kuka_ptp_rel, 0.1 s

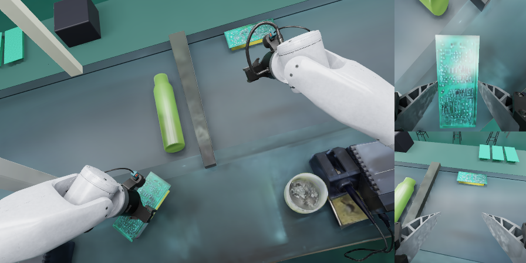R joints -38 -41 35 -94 105 51 -49, 564 -208 182, 58 7 -81, 14 -99 1, 82. L joints -34 -41 68 -122 -105 39 10, 302 212 89, 5 -6 -100, -73 -68 0, 72. Camera 141 -47 857, 39 8 -92, -21 -96 -17

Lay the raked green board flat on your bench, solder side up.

L: PTP_REL {A1 1.58, A2 0.09, A3 0.62, A4 -1.27, A5 0.06, A6 -1.59, A7 2.00}
L: GRIP(31.2)
